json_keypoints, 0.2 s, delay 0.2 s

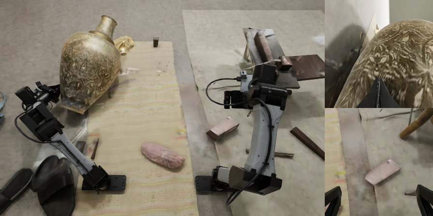R 271 -312 309, 47 -1 -88, -2 -100 0, 98. L 500 570 106, 88 -43 -18, 15 -12 98, 0. Camera -139 -10 950, 51 1 -86, 1 -100 0
{"right": {"points": [214.0, -311.3, 414.5, 272.0, -253.0, 309.1, 269.8, -371.1, 308.7]}, "left": {"points": [393.9, 621.5, 128.0, 501.4, 568.9, 115.8, 498.5, 571.2, 96.2]}}

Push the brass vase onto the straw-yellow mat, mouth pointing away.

{"right": {"points": [214.0, -311.3, 414.6, 272.0, -252.9, 309.1, 269.8, -371.1, 308.8]}, "left": {"points": [391.1, 571.5, 171.3, 490.2, 504.9, 155.7, 488.1, 509.4, 136.3]}}
